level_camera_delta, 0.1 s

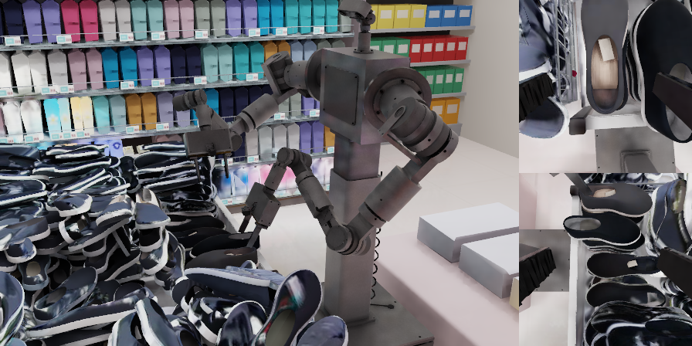R -166 666 1789, 16 88 -45, -94 0 -34, 96. L -44 800 1582, -42 90 -12, -29 -1 96, 96. Camera 1068, 0 34 94, 100 0 0

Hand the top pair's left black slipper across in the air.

R500500500500500500501 L500511500499500500492
